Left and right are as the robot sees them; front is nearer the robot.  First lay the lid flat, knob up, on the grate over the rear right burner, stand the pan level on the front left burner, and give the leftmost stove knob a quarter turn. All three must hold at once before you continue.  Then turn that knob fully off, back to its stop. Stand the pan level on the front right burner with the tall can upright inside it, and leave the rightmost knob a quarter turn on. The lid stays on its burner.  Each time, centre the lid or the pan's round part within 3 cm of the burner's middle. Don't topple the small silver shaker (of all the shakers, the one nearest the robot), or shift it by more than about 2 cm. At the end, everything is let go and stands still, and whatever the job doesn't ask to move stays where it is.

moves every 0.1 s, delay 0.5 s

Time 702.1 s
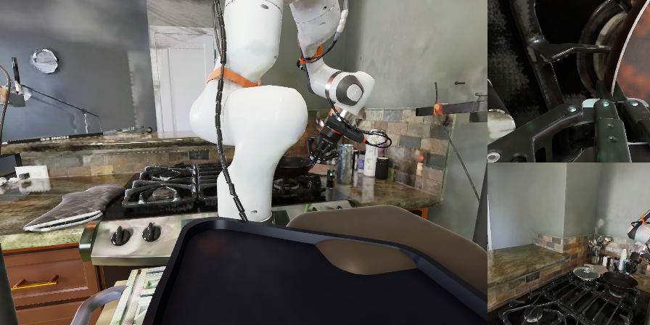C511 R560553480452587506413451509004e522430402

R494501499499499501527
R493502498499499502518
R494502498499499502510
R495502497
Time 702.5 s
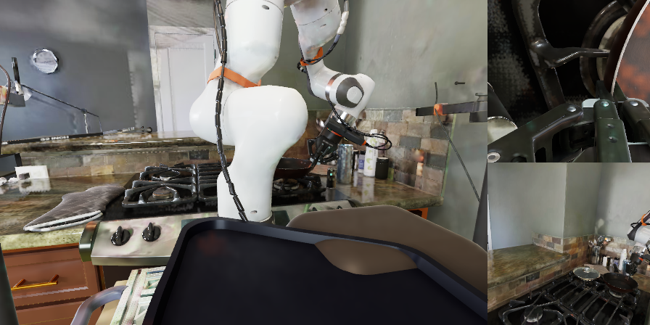C511 R560555479451587506413451509004e523431403

R497502497
R499502498
R500502498
R500502498
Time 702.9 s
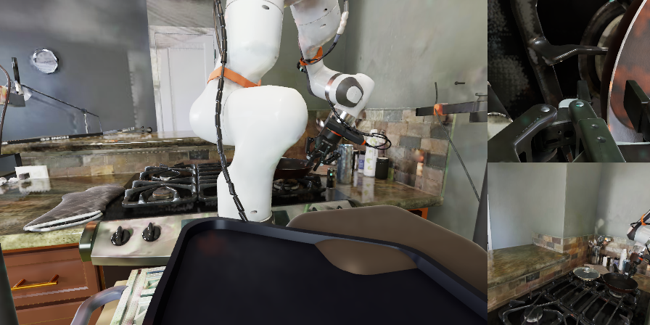C511 R560554480451587506413451509032e523431403

hold
hold
hold
hold
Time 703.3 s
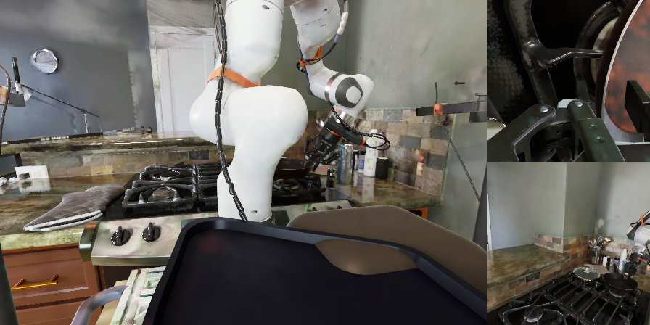C511 R559554479450587505414450508032e523431403

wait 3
R506489499
R512479499
R521460498500500499500
R529443498501499497500
R530436501502497491540
R527434504504495485540
R529449511504493481540
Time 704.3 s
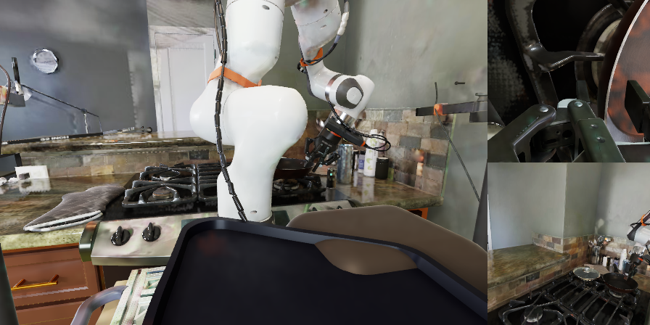C511 R559554479450586505414449509032e523431402

R531464517504492480540
R526481518503494483537
R531495524504494484528
R536503527504494484519
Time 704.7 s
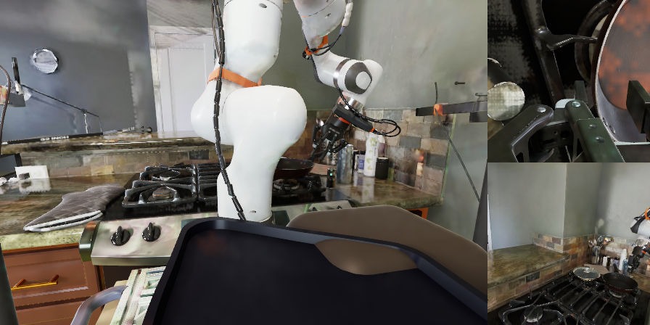C511 R567541479453588506412453505039e522429399

R541505530504494484511
R542506531504494485500
R540507531504494486500
R535507529503494488500
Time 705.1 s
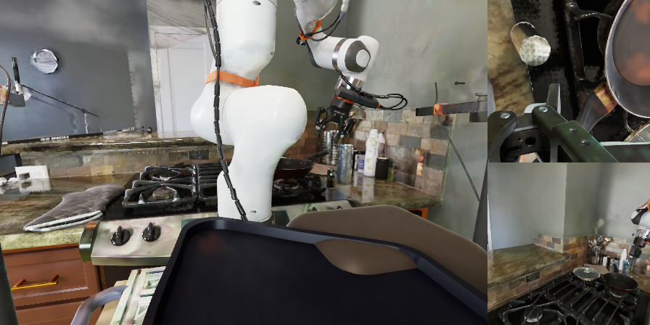C511 R575530482468595507405468497073e517427395

R530506526503495490500
R526505524502496491500
R522503521502497492500
R519502519502497493500
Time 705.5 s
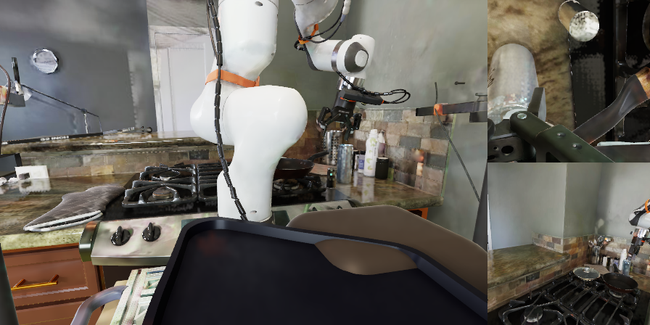C511 R585530488482598510402482491089e519428397

R516502517502497494500
R515502516501498494500
R515502516501498494500
R515502516501498494500
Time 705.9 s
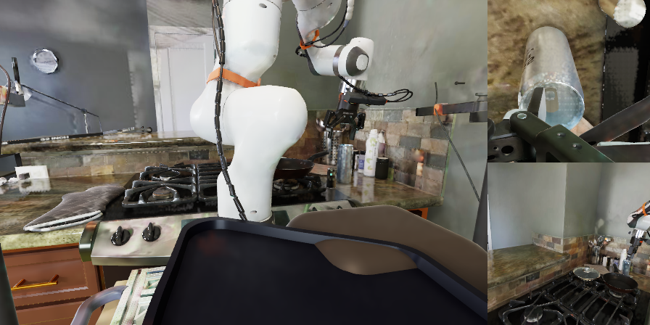C511 R592532492489599512401491486089e521430400

R513502515501498495500
R510502513501499496500
R508502511501499497500
R507501510
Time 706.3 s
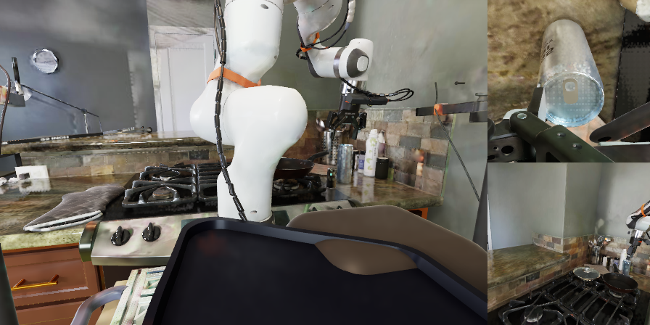C511 R595533495493599513401495484089e522430402

R506501510
R506501510
R505501508
R504501505
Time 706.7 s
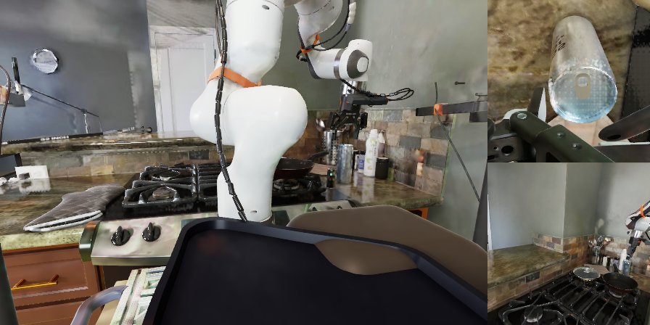C511 R597533496495599513401498483089e523431403

R504501502
R503500500
hold
hold
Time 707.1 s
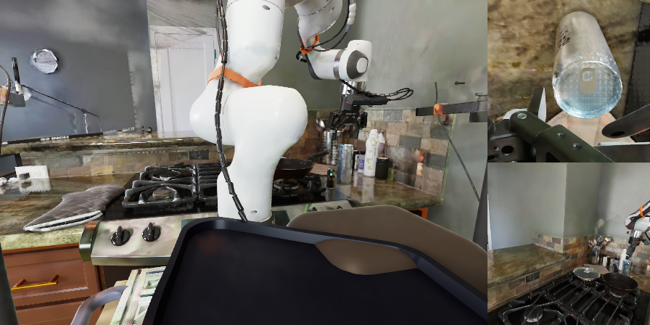C511 R598533498497599514402499482089e523431403

hold
hold
hold
hold
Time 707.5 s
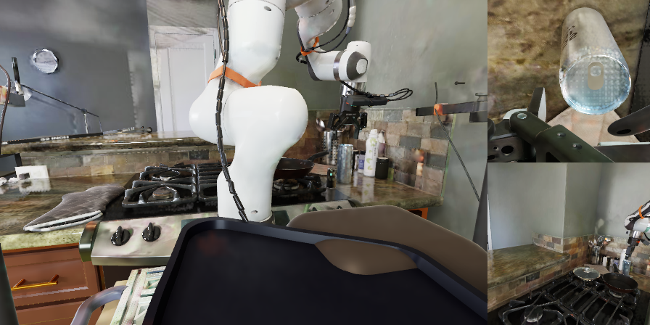C511 R599533499498599514402500482089e524432404

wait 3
R500508500
R502516501
R503526502
R504533503
R502534503
R500532503
R499521503
R498511502
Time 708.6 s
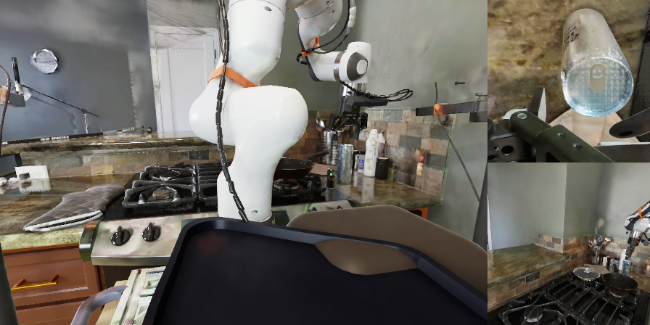C511 R599535499498599514402500482089e524433405

R498504501501500500460
R498501500501500500460
R498501500501500500460
R498501500501500500460
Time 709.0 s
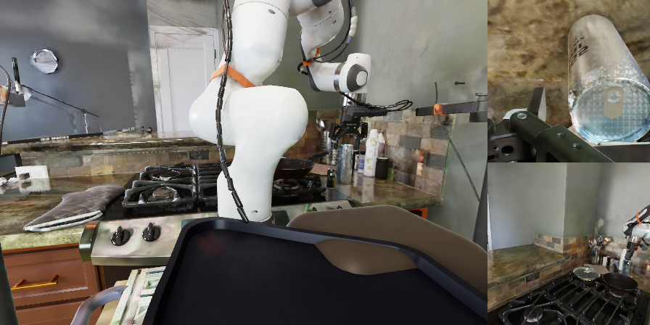C511 R600544500498599513401500483089e527435408

R498501500501500500460
R497501499501500500460
R497501499501500501460
R497501499501500501460
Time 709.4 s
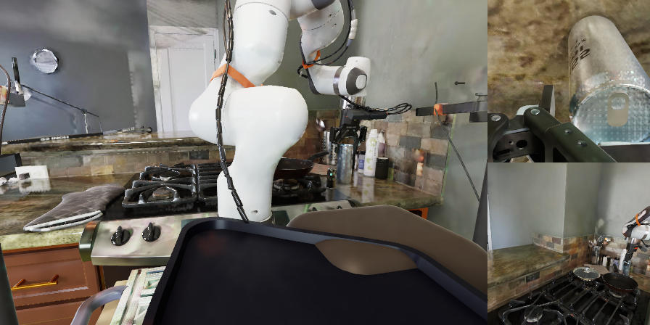C511 R600546500498599513402500483072e528436409

R497501499501500501460
R497501499
R497501499
R497501499
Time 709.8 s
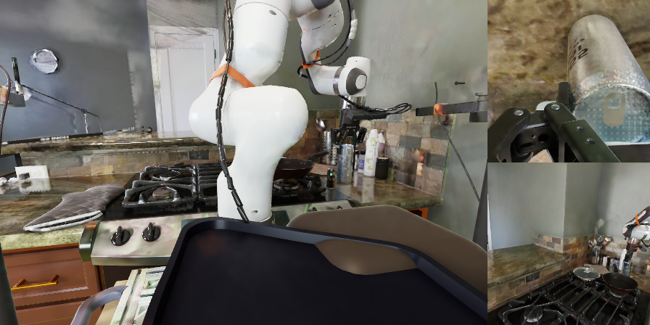C511 R601545500498599513402501483057e528436409

R498501499
R498501499
R499501498
R499490498
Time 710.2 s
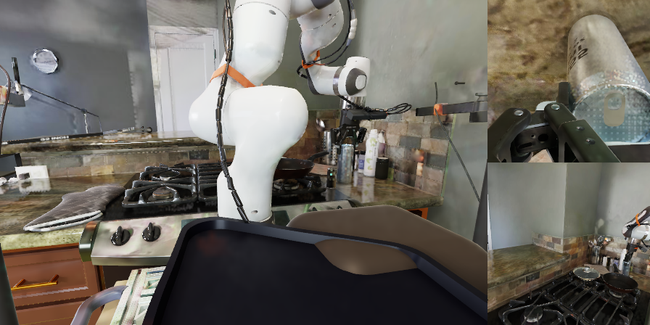C511 R601545500499599514401501483057e527435409

R499479498
R499470498
R500461499
R502463501
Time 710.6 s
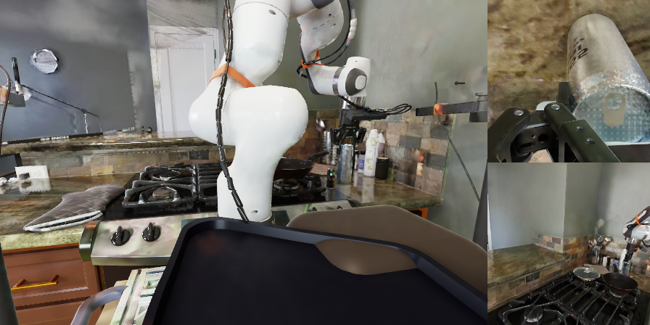C511 R600545500498599514401501483057e527435409

R504468502
R505476503
R506481503
R506486503
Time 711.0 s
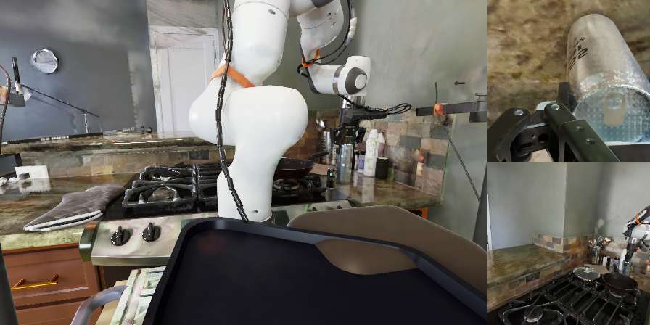C511 R599544500497599514402499483057e527435408

R506490502
R504495500
R502499499
R501502499
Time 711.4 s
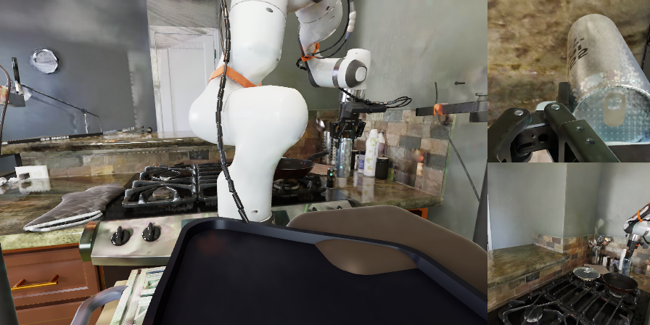C511 R598539499497599514402499482057e525433406

R501502499
R501502500
hold
hold
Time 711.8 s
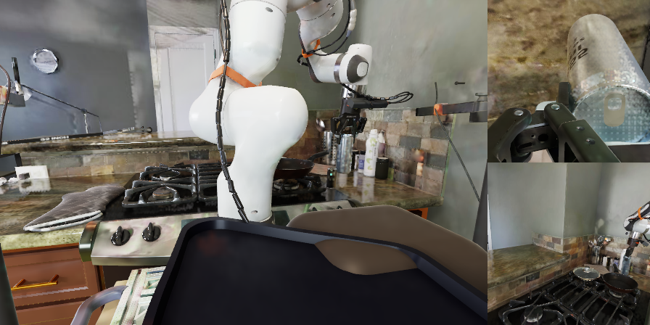C511 R600535500497599515402499482057e525433406

hold
R499502501
R499502501
R499502501
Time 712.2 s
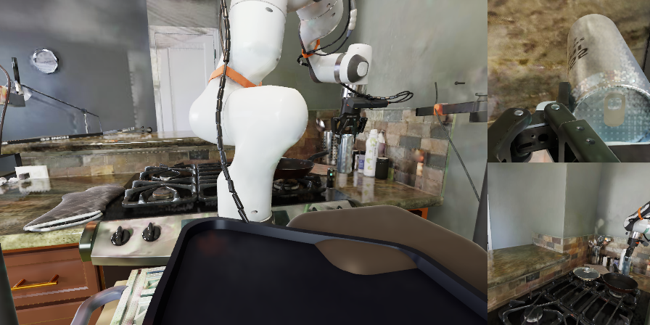C511 R600535500497599514401500483057e525433406

R500489501
R500476500
R498454500
R497436499
R479434493
R462440487
R450461483
R444481481
R443496479
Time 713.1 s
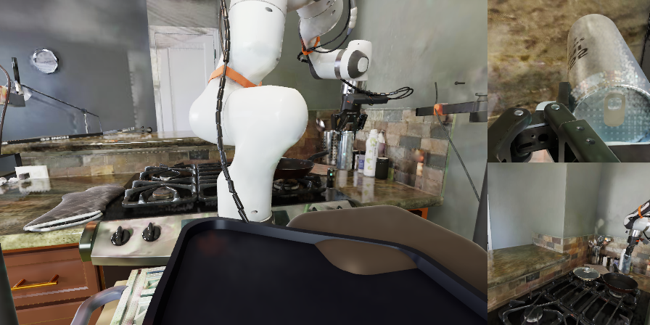C511 R600530500497599513402499483057e524432405

R458502481
R461503481
R461501482
R456500482502500498490
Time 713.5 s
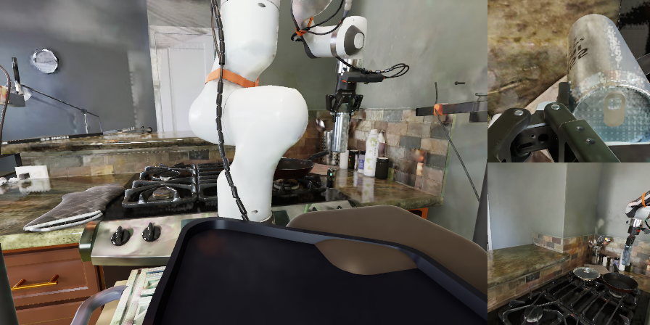C511 R592513499497599514401500483057e518428399

R465499487503500497490
R463498486503500497490
R461498485503500497490
R456499484503500498490
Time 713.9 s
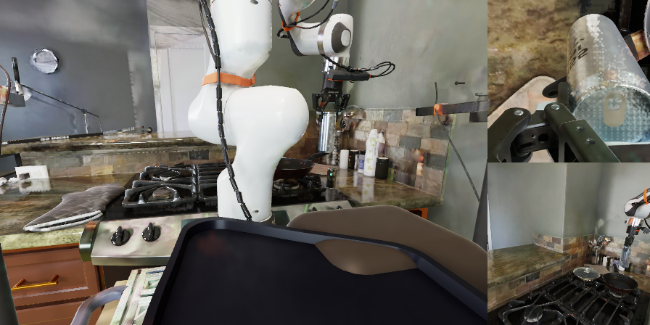C511 R579513495496599511402498482057e511425392

R466498487503500498490
R464498487504501498490
R462498486504501498490
R456498485504501498490
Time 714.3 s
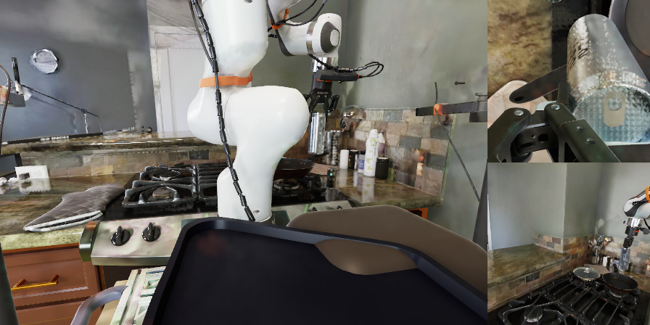C511 R568514492496599511402498482057e505423386

R465498488504500498490
R465505489505500499490
R467512489505501499490
R466517490505501500490
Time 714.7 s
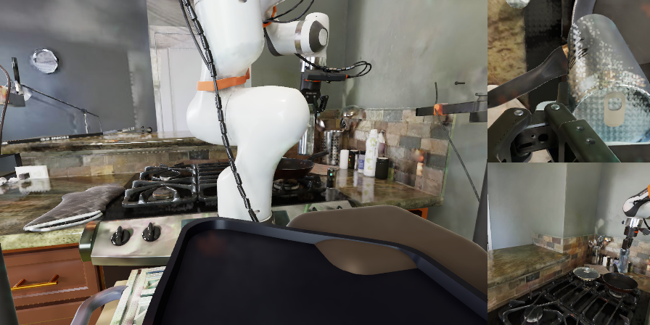C511 R557514488496599510402498482057e500422380

R472514493505501500490
R480515496505501500490
R488514499506501500490
R493515500506501501490
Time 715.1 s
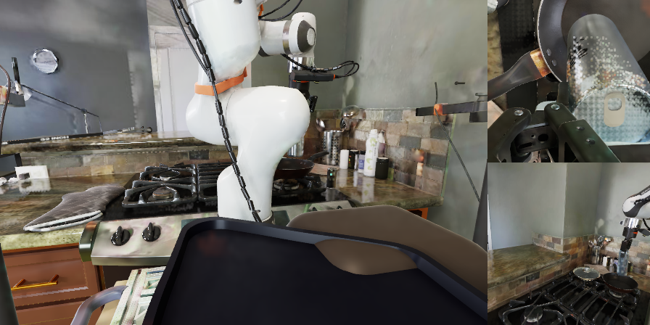C511 R546515484497600509402499481057e495422374

R494514501505501501490
R494509502505501501490
R495507504505500501490
R495506506505500501490
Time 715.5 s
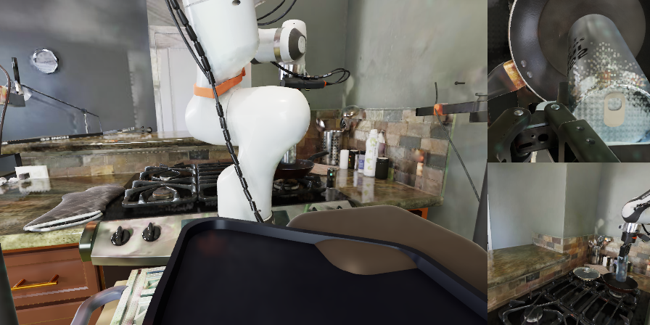C511 R540521482498600509402500481057e492423371

R495507506505500501490
R495508506505500501490
R495509507504500501490
R496506507504500501490
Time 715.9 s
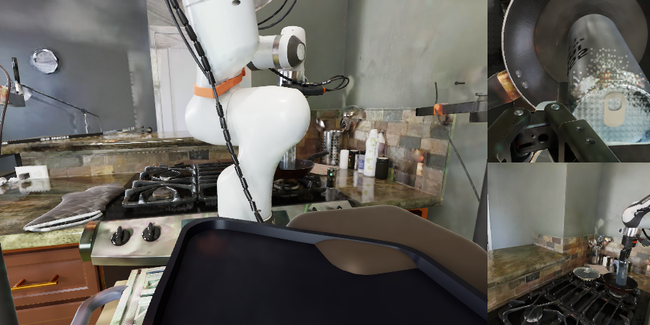C511 R539526480498600509402500482057e492423371

R496503507504500501490
R496500507504500501490
R496499507505500501514
R496498507505500501505
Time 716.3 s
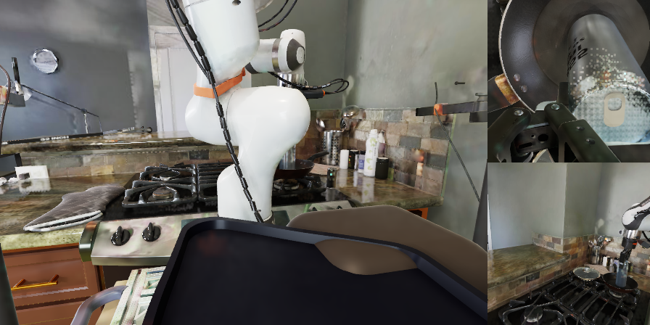C511 R539529480499599510402501482057e492423371

R496498506504500501505
R496499503503500501500
R497500500
R498501498
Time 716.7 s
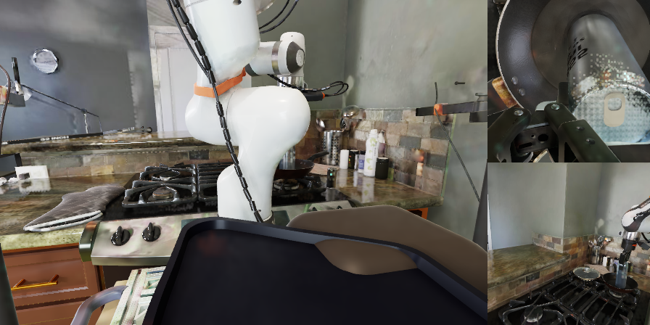C511 R539530480499600510402500482057e493423372

R499502497
R500502496
R500501497
R500501498
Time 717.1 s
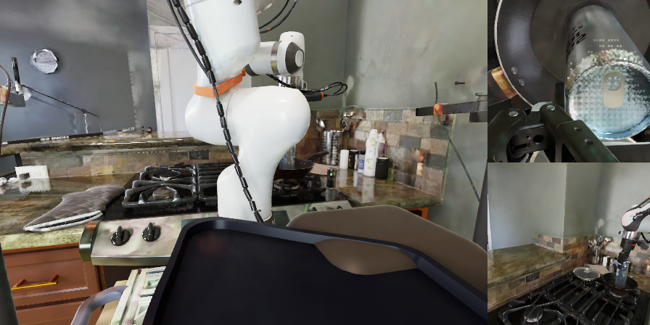C511 R538529483498599513401501483062e493423372

hold
hold
R501500500
hold
